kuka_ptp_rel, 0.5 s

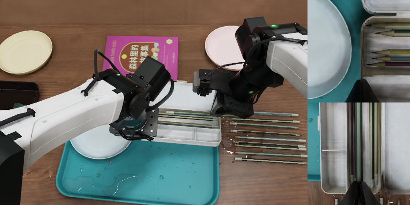R joints 9 109 85 -66 -24 -76, 341 -124 128, -6 40 -92, 99 -5 -9, 5. L joints -35 103 70 -47 -8 -31, 312 60 91, 23 1 -97, -6 -100 -2, 2. Camera 1 -14 729, 52 5 -85, 4 -100 -4

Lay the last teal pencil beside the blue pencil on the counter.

R: PTP_REL {A1 0.14, A2 -0.31, A3 -0.26, A4 0.36, A5 0.17, A6 0.19}
R: GRIP(1.3)
L: GRIP(0.0)
